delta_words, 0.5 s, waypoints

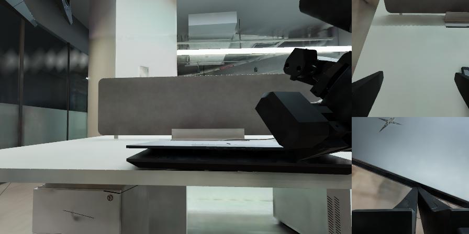R 176 41 261, -15 67 73, 97 -3 22, 0. L -290 -243 426, 8 63 77, 100 -1 -9, 86. Camera 77, 0 -4 100, 100 1 0

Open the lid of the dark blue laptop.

R left 1 up 6 away 4 tipaway 1 tipleft 1 L right 0
